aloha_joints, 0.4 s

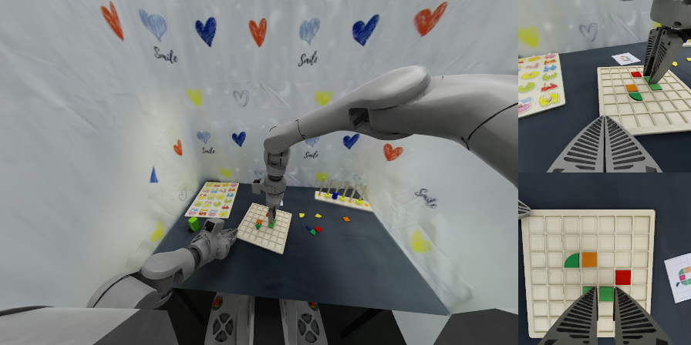R joints 35 -8 -126 -80 96 -60 15, 346 -33 25, 0 0 -100, 93 -36 0, 27. L joints 110 24 -1 -148 -15 50 -7, 275 132 26, 74 -34 -58, -42 -91 -1, 0. Base. Camera -116 25 582, 84 1 -54, 0 -100 0
[1.920, 0.420, -0.016, -2.582, -0.258, 0.869, -0.126, 0.00, 0.611, -0.146, -2.200, -1.389, 1.675, -1.048, 0.265, 0.22, 0.000, 0.000, 0.000]

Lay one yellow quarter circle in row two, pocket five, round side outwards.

[1.920, 0.420, -0.016, -2.582, -0.258, 0.869, -0.126, 0.00, 0.663, -0.163, -2.227, -1.435, 1.582, -1.017, 0.379, 0.26, 0.000, 0.000, 0.000]
